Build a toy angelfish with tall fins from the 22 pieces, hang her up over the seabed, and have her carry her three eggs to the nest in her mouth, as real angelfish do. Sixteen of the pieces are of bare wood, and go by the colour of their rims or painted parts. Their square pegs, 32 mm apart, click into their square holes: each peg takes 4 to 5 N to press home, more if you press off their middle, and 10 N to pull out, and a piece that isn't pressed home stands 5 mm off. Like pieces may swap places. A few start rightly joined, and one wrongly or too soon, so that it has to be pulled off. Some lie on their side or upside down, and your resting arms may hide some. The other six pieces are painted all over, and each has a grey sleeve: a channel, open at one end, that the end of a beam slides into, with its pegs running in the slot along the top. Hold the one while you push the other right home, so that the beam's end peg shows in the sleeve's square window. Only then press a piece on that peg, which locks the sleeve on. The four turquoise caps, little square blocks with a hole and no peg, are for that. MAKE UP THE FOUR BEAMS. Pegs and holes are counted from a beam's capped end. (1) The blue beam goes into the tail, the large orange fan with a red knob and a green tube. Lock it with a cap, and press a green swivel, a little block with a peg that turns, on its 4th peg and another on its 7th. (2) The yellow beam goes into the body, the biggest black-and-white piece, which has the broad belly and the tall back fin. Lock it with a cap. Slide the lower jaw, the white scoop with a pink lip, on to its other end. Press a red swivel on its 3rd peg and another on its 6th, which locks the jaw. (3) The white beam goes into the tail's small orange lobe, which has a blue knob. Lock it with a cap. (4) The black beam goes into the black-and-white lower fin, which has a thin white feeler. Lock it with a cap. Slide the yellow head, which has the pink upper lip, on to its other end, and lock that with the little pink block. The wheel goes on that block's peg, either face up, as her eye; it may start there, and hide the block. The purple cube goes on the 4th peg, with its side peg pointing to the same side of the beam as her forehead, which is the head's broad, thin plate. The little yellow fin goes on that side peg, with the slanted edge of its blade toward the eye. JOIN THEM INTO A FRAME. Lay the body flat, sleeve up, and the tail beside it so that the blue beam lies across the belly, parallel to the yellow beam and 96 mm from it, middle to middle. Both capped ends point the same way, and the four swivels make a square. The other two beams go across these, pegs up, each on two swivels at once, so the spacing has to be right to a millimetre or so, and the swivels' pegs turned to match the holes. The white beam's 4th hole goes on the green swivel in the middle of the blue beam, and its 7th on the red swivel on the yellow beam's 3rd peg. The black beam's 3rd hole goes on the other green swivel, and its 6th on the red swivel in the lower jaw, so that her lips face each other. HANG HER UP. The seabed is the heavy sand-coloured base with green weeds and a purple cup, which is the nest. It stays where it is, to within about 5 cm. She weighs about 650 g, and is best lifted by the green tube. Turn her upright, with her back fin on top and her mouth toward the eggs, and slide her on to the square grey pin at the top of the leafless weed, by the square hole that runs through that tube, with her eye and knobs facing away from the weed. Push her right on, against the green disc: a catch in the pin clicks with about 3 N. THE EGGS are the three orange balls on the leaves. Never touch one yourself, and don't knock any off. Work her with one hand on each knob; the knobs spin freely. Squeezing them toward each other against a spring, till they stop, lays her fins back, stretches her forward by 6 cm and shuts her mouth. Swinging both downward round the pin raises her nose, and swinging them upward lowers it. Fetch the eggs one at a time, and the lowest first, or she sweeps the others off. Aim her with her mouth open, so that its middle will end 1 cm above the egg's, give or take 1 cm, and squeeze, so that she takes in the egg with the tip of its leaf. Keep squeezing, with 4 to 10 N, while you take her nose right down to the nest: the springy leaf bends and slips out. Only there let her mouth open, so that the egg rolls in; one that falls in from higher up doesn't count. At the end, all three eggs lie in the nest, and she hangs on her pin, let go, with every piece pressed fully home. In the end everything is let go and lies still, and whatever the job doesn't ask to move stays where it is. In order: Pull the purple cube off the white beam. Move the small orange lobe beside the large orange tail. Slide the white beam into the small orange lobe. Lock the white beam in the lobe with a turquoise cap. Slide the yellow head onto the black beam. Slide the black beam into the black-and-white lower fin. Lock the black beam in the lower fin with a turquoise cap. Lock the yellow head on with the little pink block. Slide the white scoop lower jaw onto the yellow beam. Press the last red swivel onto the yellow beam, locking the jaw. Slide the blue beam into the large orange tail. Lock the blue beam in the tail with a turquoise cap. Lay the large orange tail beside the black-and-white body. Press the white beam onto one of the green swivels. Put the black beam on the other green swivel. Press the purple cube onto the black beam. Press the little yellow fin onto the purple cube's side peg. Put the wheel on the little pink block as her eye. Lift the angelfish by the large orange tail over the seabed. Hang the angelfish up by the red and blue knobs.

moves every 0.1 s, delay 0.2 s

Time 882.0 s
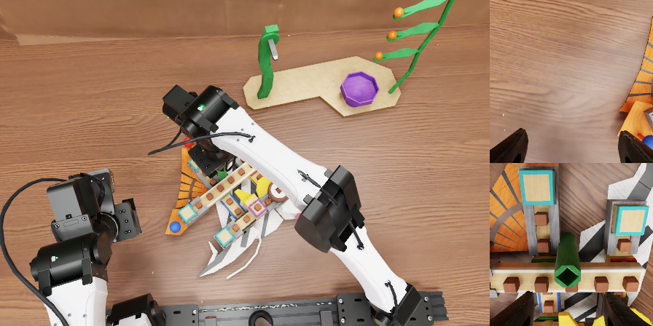C570 R481695322500600504576498564047 L431682293487587547597501526061

R501515498496500498500 L502497502503501499500
R501514498496500498500 L502497502503501499500
R501513498496500498500 L502497502503501499500
R501511498497500499500 L502497502
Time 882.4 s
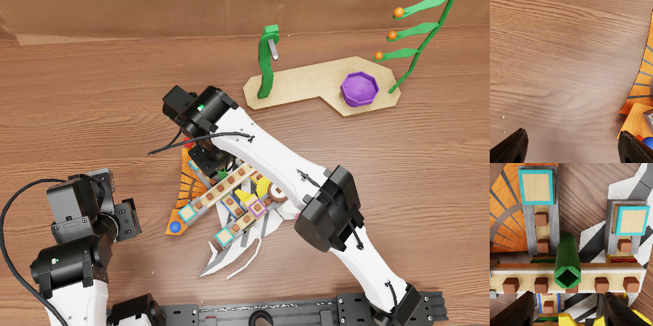C570 R482697322501600503576498564047 L431681293487587547597501526061

R501506499 L501497501
R501505499 L501498501
R502505498 L501498501
R502505499
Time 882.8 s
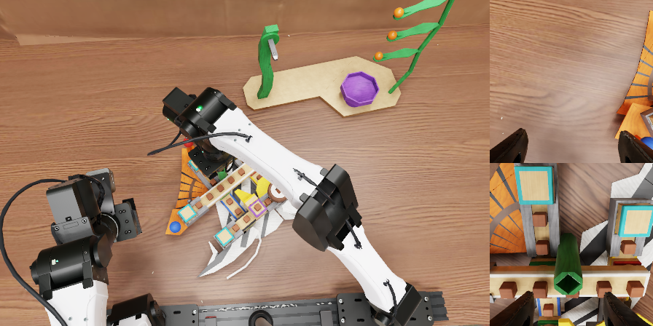C570 R481698322501600502576498565047 L431681294487587548597500525061

R502505498
R502505498
R502505498
R502505498
R502505498
R502505498
R502505498
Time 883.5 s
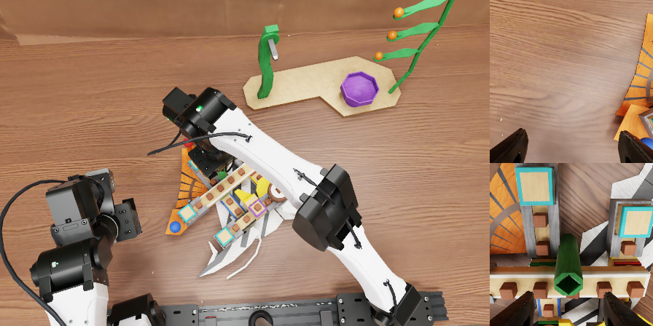C570 R481698322501600502576498565047 L431681294488586550597499525061

R502514498
R502523498498499500500
R504519497
R504513497498499501500
R502508499
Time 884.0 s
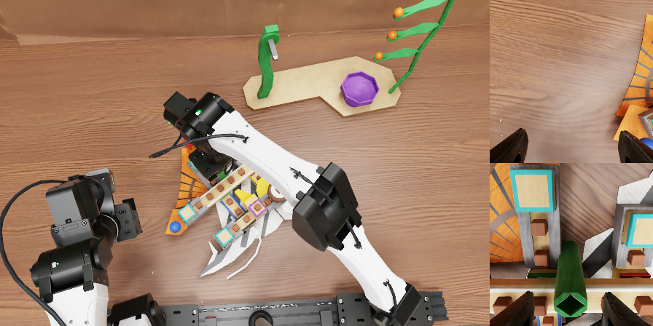C570 R481705322502600501576498565047 L431681294488586550597499525061

R503507498
R503499499
R501495501501500503500
R501495501501500503500
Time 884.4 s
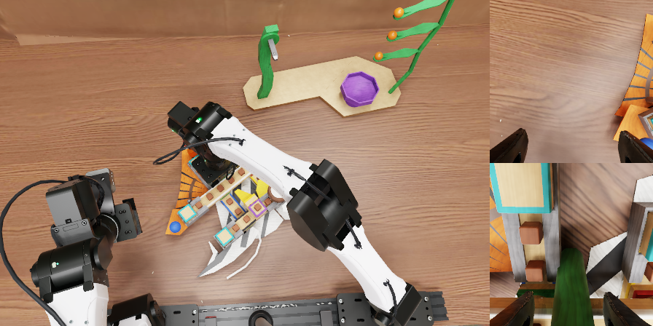C570 R481711321502600499575499566047 L431681294488586550597499525061

R502495500
R501492501
R502492500
R502493500
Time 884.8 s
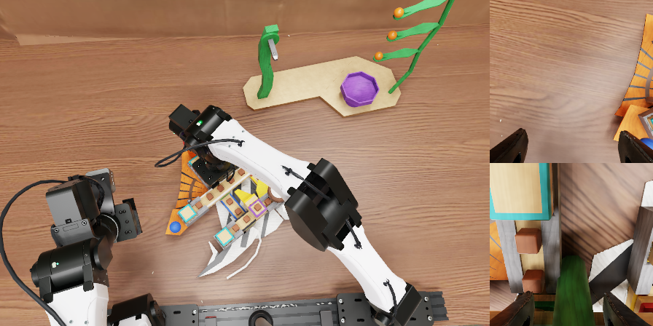C570 R481713321501600500575500566047 L431681294488586550597499525061

R503493500
R503491500
R503490499
R503489499
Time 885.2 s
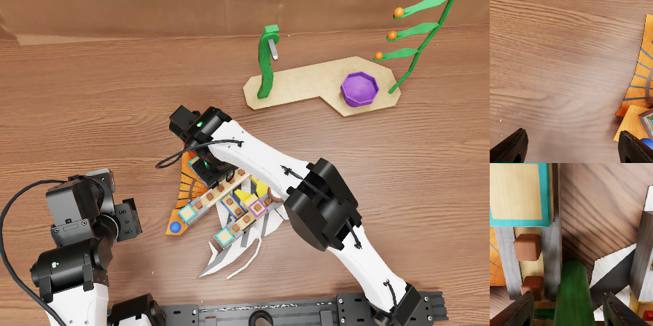C570 R481715322500600500575500566047 L431681294488586550597499525061

R503489499
R504490499
R504490500
R504489500
R503489499
R503489499
R503489499
R503489499
R503489499
R503490499
R501491500
R501493500
R501493500
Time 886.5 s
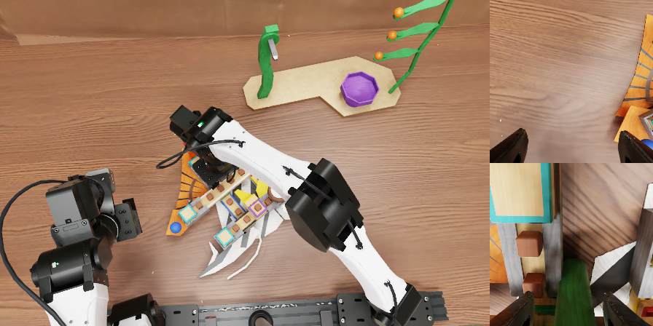C570 R481714321500600500575500566046 L431681294488586550597499525061

R501493500
R501493500
R501493500
R501493500
R500494500
R500496501
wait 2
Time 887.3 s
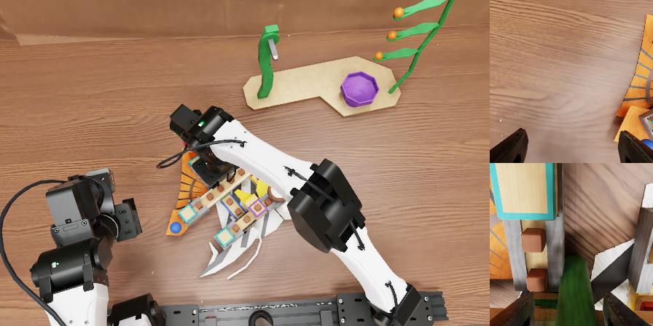C570 R481712321499600501575501566046 L431681294488586550597499525061

hold
R502500502500501500494
R504500503500501500494
R503500503500500500460
R503500502500500500460
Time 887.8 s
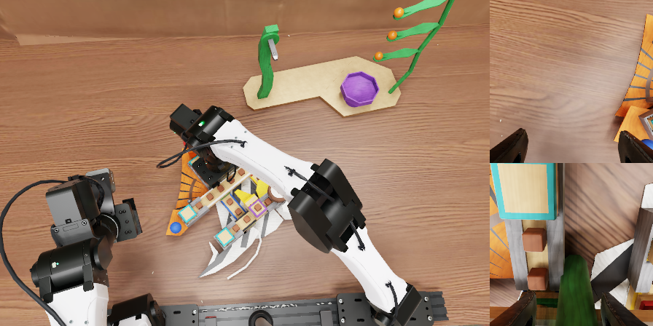C570 R481712321499600500575501566041 L431681294488586550597499525061

R501499501500500500480
R500499500500500500479
R500499501500500500479
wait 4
R498487502501500501490
R497474503502500502490
R495463505503500503490
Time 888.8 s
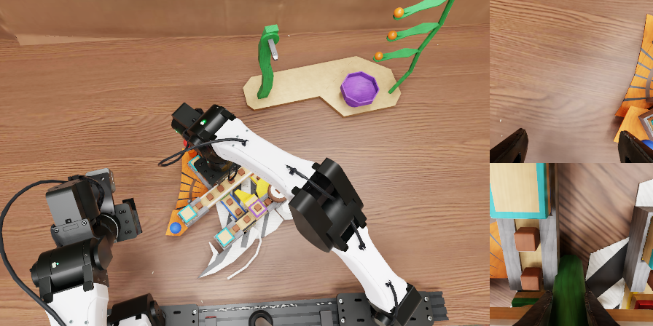C570 R482712322499600500575501566022 L431681294488586550597499525061

R490454510505500506490
R486443513507500508490
R487439512506500507490
R490444510509500505490
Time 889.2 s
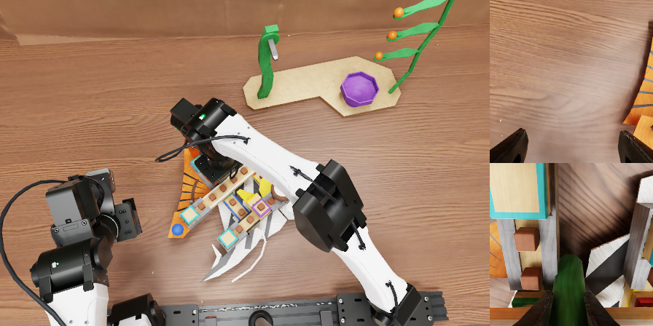C570 R483699321501600499575500566022 L431681294488586550597499525061

R491457510512499504490
R495470508517498501490
R501469506522497499490
R502460504527496499490
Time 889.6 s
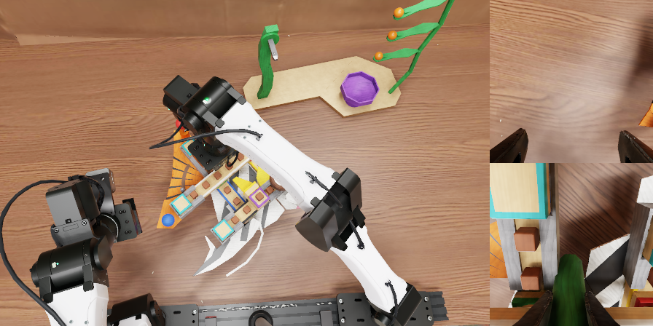C570 R482689323498600507574497567022 L431681294488586550597499525061

R503447501530496500490
R506441504532496501490
R508443507532497501490
R512445510532497500490
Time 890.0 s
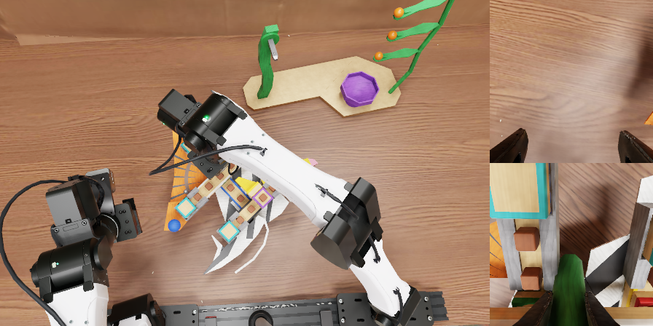C570 R482682322497596527571483569022 L431681294488586550597499525061

R514446511533497499490
R516444512534497498490
R519441512535497498490
R523440513536498499490
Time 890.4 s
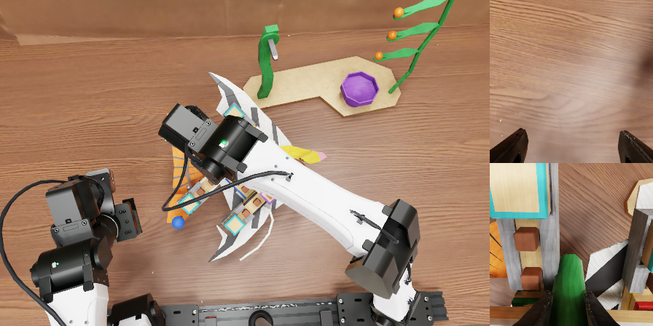C570 R485672323493587549567468566022 L431681294488586550597499525061

R528439514536498499490
R535445514536499498490
R539450514536499497490
R544458514535500496490
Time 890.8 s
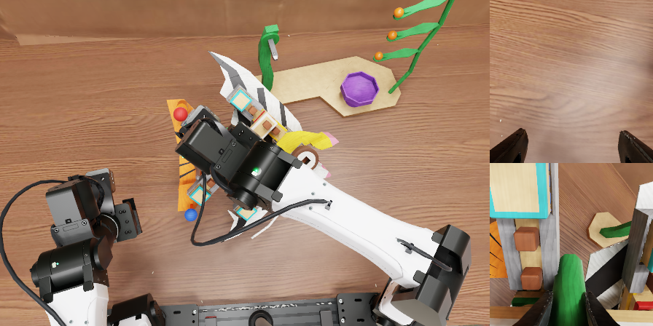C570 R491661326484566573565451558022 L431681294488586550597499525061

R547464513534501494490
R550469514533503494490
R551471513532503494490
R549474512531503494490
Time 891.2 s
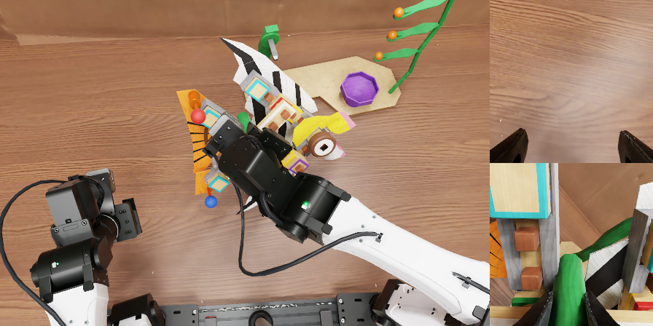C570 R500657329477544587563439547022 L431681294488586550597499525061

R547476510531502494490
R539484509530501495490
R528491508527500495490
R515493505518499495490
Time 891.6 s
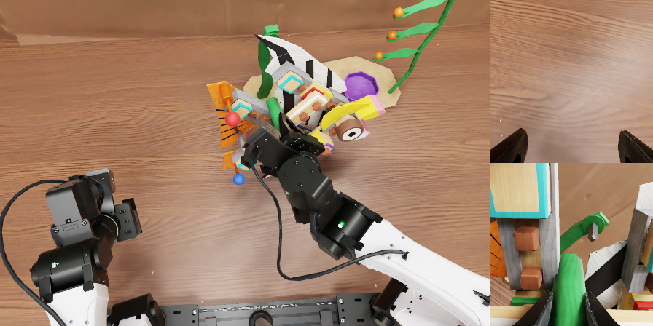C570 R515655334478513597565428525022 L431681294488586550597499525061

R503494506510499495490
R495494509507498498490
R493492511506498501490
R495491511506499502490
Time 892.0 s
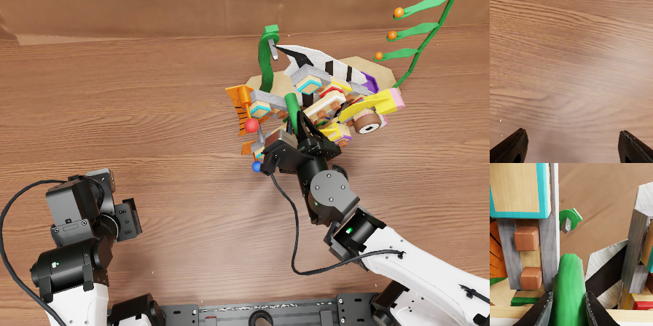C570 R519657335478503597560422516022 L431681294488586550597499525061

R496489510505500503490
R497487509506501503490
R497485509506501504490
R497484509507501504490
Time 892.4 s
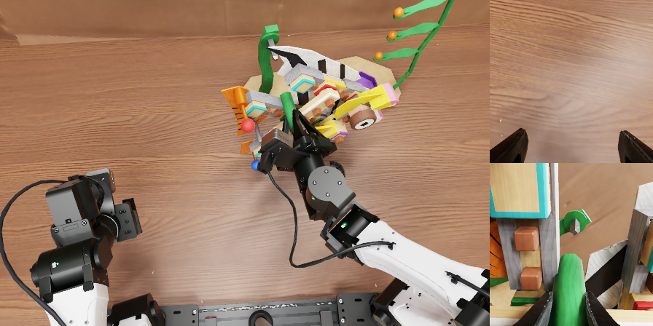C570 R518660338476504597558421518022 L431681294488586550597499525061

R497483509507501505490
R497483508507501505490
R497483508506501504490
R497482508506501504490
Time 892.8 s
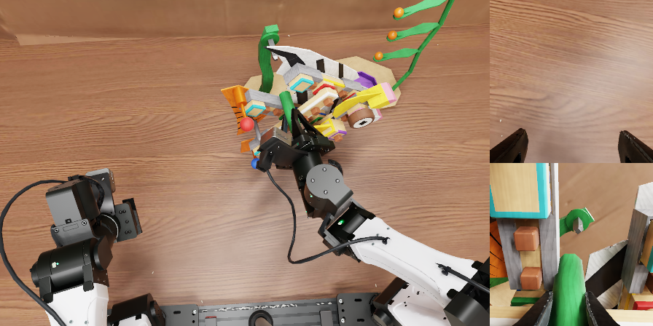C570 R518661339476503597558420517022 L431681294488586550597499525061

R497481508506501505490
R497481508506501505490
R497482508506501505490
R496481508506501505490
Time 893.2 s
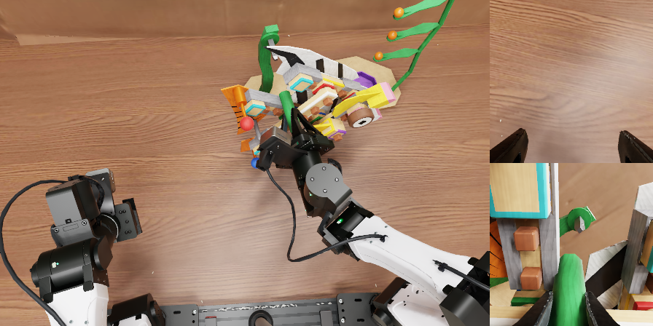C570 R518662339476504597558420517022 L431681294488586550597499525061

R496481508506501505490
R496481507506500505490
R496480507506500505490
R496480507506500505490
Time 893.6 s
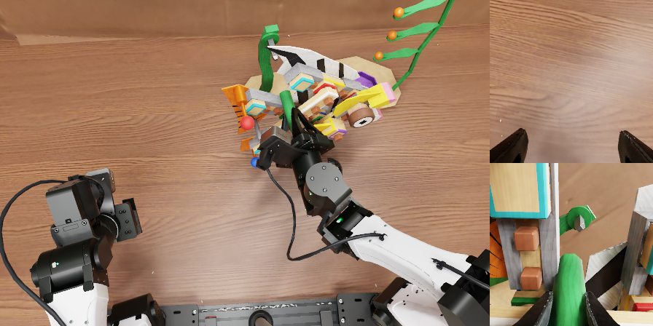C570 R518662340476504597558420517022 L431681294488586550597499525061

R495480506506501505490
R495480506506501505490
R495480506507501505490
R495480506507501505490
R495480506506500505490
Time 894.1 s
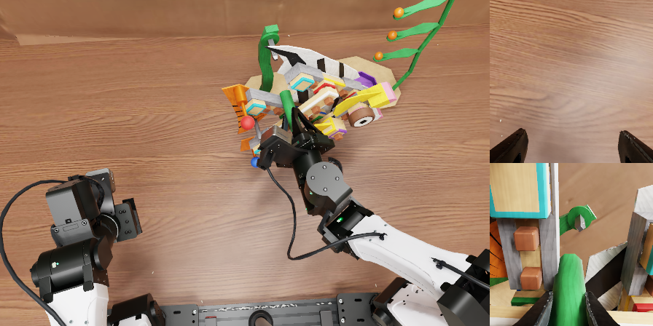C570 R518662340476503597558420517022 L431681294488586550597499525061

R496480506506500505490
R496480505506501505490
R496480505506501505490
R496480505506501505490
R496480505506501505490
R496480505506500505490
R496480505506500505490
R496480505506501505490
R500500500500500500490
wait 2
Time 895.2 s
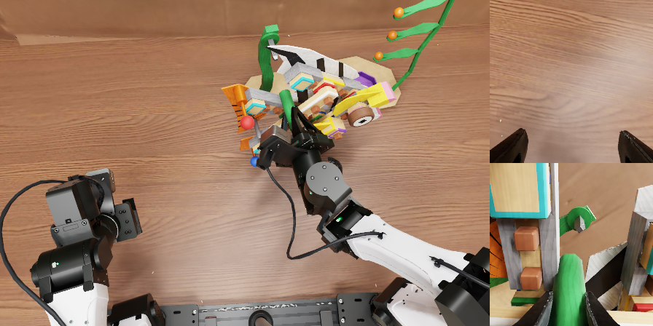C570 R518663340476503597558420517022 L431681294488586550597499525061

R499494500502500503490
R498492500502499503490
R497492500503499503490
R497492500503499503490
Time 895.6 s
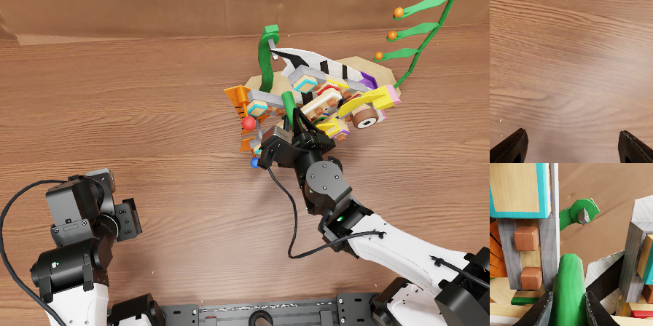C570 R519664341477506597556419518022 L431681294488586550597499525061

R497488501503500504490
R496483501504500505490
R496479502505500506490
R495475503506500507490
R494472503507500507490
R494469504508500508490
R494467504508500508490
R493465504508500509490
R493465504508500509490
R493465504508500509490
R493465504508500509490
R493465504508500509490
R493467504508500508490
R495473503507500506490
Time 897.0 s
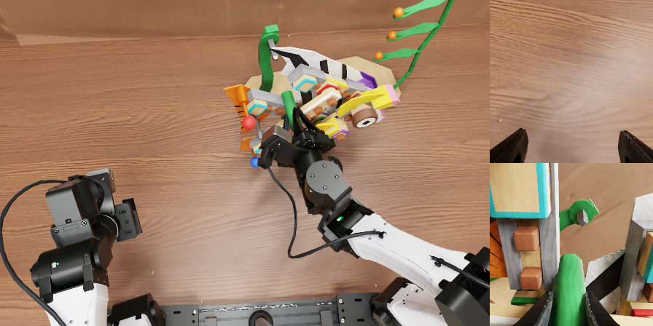C570 R519663341477504597558420517022 L431681294488586550597499525061

R499484501504500503490
R501493500
R501495500
R501497500
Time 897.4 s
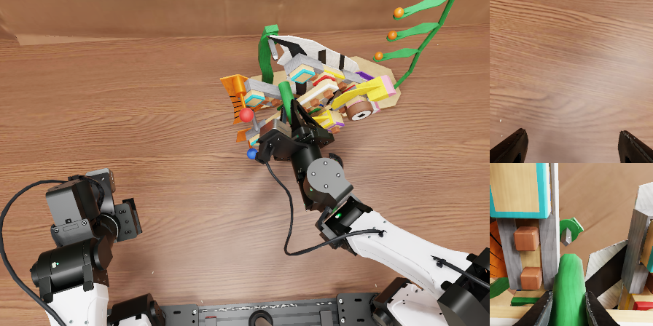C570 R517657342476498597562422514022 L431681294488586550597499525061

R501498500
R501500500
R501502500
R501505500
R501506500
R501508500
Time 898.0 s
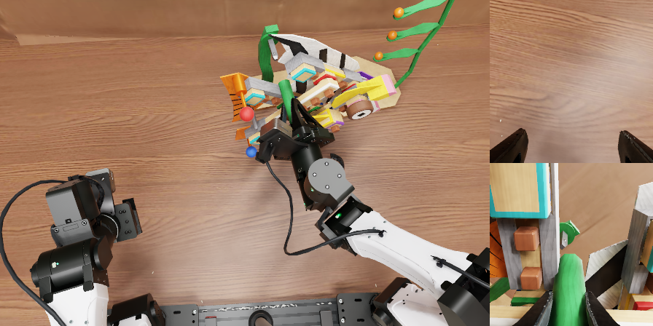C570 R517656342476496597563423512022 L431681294488586550597499525061

R501508500
R501508500
R501508501
R501508501
R501508500
R501508500
R501508501
R501508501
R501508500
R501508500
R501508501
R501508501
R501508500
R501508501
R501508502499501498490
R502509502499501497490
R501509502499501497490
R501509502499501497490
R501509502499501498490
R501509502499501498490
R501509502499501497490
R501509502498501497490
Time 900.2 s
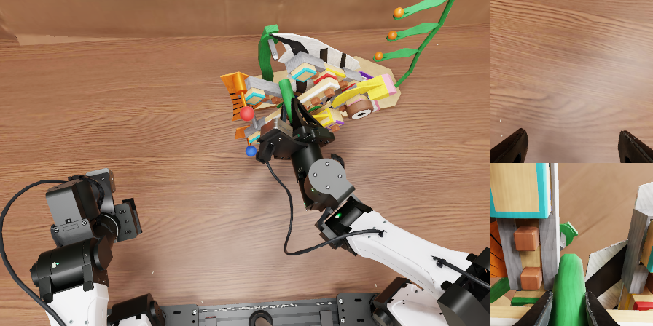C570 R517655342476495597563424512022 L431681294488586550597499525061

R501510502498501497490
R501509502499501497490
R501509502499501497490
R501509502498501497490
R501510502498501497490
R501509502499501497490
R501509502499501497490
R501509502498501497490
R501510507498501497490
R500511511499501498490
R499511514499501497490
R498508515
R499502515
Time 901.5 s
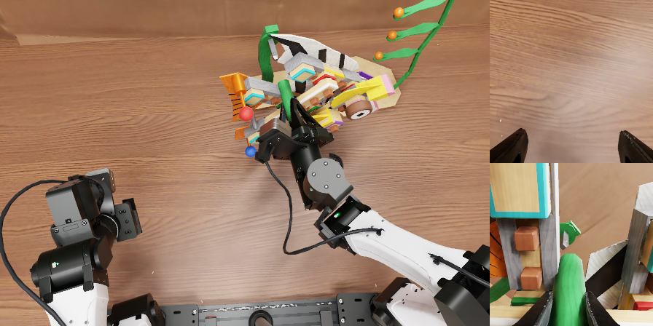C570 R516658343476497597562423513022 L431681294488586550597499525061

R499499515
R499500514
R500502514501501500490
R500502511
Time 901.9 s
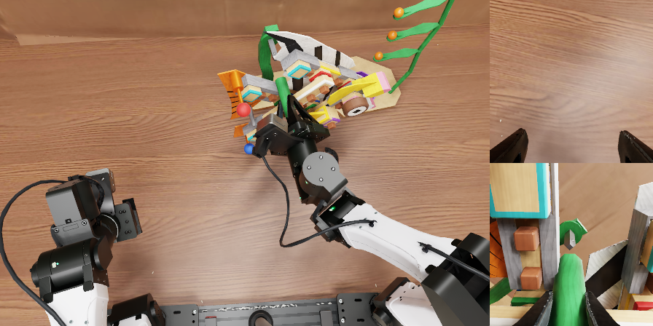C570 R516659346476497597562423513022 L431681294488586550597499525061

R501502509
R501500507
R501500507
R501500506
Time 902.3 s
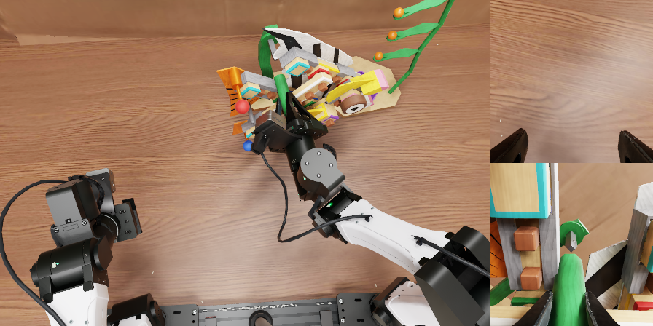C570 R515659347477497597563423513022 L431681294488586550597499525061

R502501506
R502501506
R502501506
R502501506
R502501506
R501501505
R500500503
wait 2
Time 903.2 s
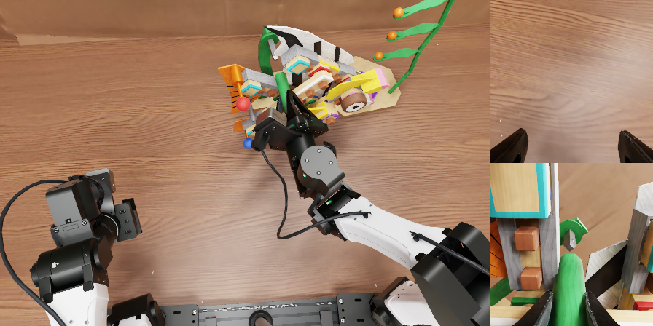C570 R516660348477497597563423512022 L431681294488586550597499525061

hold
hold
hold
hold
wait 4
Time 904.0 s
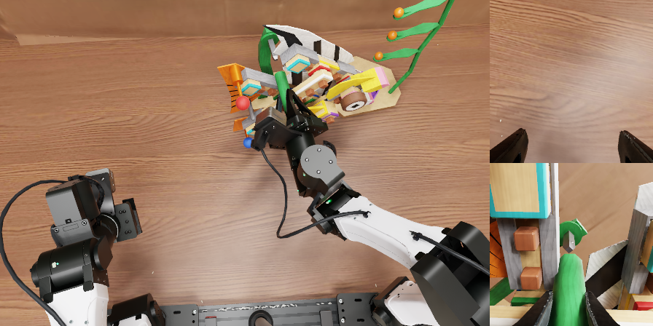C570 R515659349477497597562423512022 L431681294488586550597499525061

hold
R500500501
R500500503499500500490
R499499504
R499499505498500500490
R499502505497499499490
R499504505497499499490
R499504504497499500490
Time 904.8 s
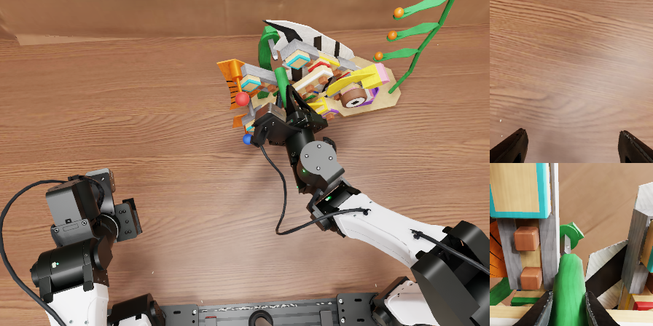C570 R515658350477497597562423512022 L431681294488586550597499525061

R498503504497499500490
R498502503
R499502501
R500503500
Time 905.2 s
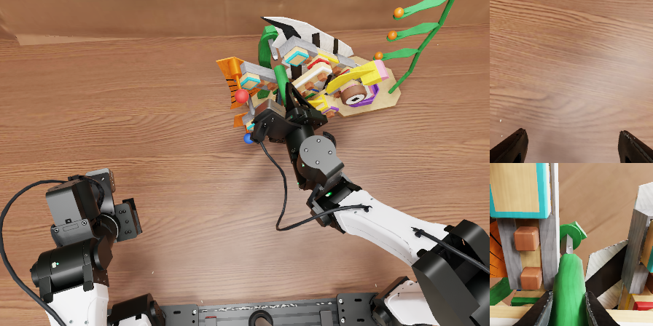C570 R515658352477499597561422514022 L431681294488586550597499525061

R500504500
R500504500
R500504500
R500504500
R500503500
R500502500
hold
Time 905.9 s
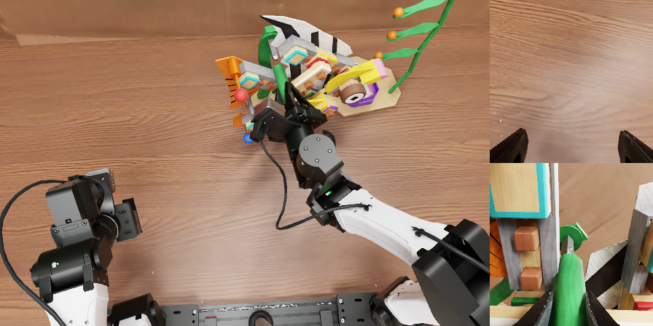C570 R515658352476500597561422515022 L431681294488586550597499525061

hold
hold
R500501502
R500501504
R500501505
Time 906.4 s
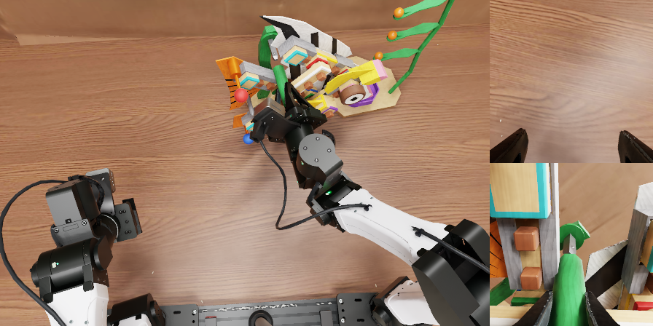C570 R515659352476500597561423515022 L431681294488586550597499525061

R500501506
R500500506
R499500506
R499500504
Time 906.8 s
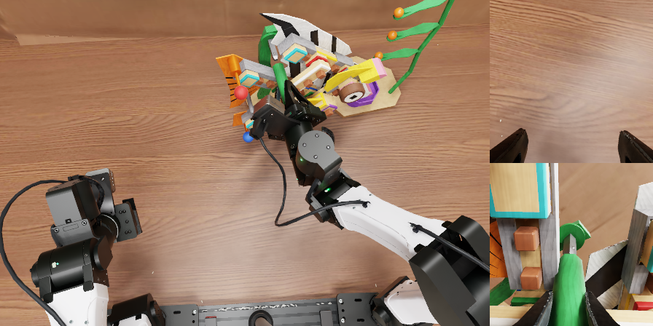C570 R515659354477500597562423515022 L431681294488586550597499525061

hold
hold
hold
hold
